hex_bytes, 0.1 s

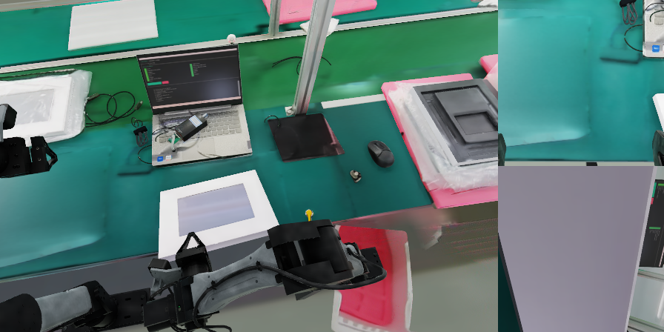R -141 717 188, -22 44 87, -12 -90 42, 23. L -452 503 292, -9 88 47, 98 0 20, 97. Camera 817, 0 87 49, 100 0 0

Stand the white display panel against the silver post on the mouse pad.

7AC9117E98037DA887FFF800800800800800800006
